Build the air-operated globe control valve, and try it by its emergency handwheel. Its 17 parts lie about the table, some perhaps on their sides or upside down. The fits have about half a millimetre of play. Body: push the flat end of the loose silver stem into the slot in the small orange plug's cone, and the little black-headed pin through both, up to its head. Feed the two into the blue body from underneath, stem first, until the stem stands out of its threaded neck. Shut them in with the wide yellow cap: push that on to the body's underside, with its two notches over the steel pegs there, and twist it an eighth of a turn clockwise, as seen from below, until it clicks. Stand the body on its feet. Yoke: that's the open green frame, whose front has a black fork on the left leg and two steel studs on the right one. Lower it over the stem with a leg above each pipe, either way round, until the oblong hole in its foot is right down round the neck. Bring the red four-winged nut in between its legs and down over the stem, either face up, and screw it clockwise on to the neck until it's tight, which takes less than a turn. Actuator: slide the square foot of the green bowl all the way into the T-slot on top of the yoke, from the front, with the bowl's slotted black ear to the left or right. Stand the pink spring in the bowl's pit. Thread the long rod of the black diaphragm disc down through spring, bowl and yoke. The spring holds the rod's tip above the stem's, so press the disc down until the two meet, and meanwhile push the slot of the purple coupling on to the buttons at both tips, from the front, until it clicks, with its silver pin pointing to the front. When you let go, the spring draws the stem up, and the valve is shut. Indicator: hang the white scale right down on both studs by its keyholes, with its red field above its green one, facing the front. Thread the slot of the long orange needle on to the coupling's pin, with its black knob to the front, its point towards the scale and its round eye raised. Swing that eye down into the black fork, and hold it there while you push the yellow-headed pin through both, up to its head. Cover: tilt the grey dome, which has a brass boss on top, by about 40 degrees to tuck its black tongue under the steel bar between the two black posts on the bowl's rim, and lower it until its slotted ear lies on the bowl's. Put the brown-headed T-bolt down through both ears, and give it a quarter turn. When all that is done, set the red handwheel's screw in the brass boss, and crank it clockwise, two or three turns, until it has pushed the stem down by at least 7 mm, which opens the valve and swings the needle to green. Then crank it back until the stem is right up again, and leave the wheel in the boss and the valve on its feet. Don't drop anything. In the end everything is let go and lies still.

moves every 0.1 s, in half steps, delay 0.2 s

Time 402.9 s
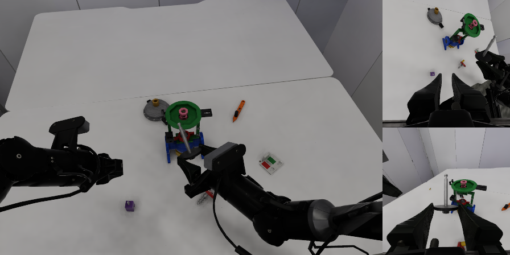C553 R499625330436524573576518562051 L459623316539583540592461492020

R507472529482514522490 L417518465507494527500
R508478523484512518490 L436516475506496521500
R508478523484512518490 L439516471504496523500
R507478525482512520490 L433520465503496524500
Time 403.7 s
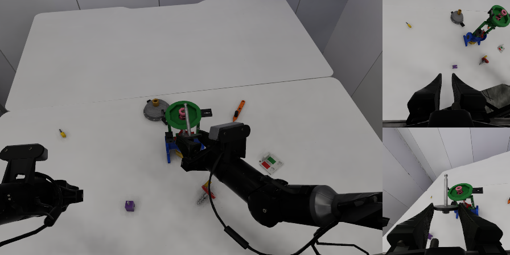C553 R499619337440524576577543547051 L437626304516586548599484497020

R507480525479512524490 L429526446501494530500
R508484519484510518490 L446522460499496524500
R508484521478512522490 L468514481501498514500
R505482527473514527490 L486508495501500508500
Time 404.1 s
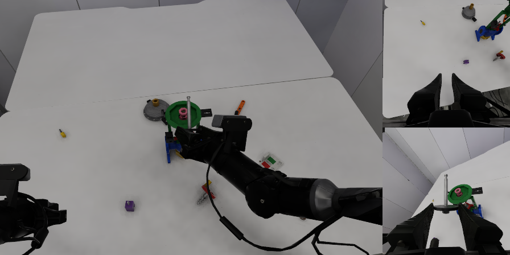C553 R499617340441525577575554539051 L428629296503587549600496501020

R505480531466516533490 L492506499
R505480531464516534490 L494506499
R505484529464516534490 L494506501
R503488526462514534490 L494508501
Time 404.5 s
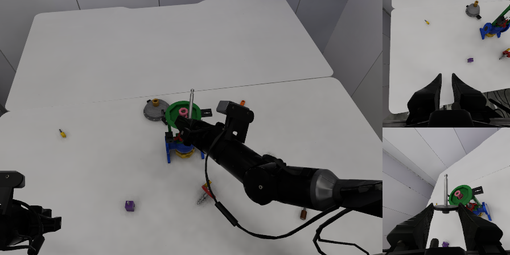C553 R498614344443529577568570524051 L427629296501587550600498501020

R501490524462514536490 L496506500
R500492522462514536490 L498504500
R498494522462512534490
R496494522462512534490
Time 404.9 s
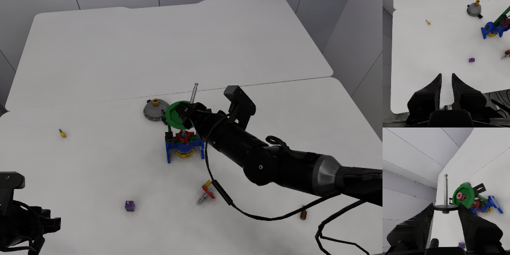C553 R498611348443532576556583507051 L426629296500587550600499501020

R496494520462510534490
R494494517462510534490
R494494517462510534490
R494494517462510532490
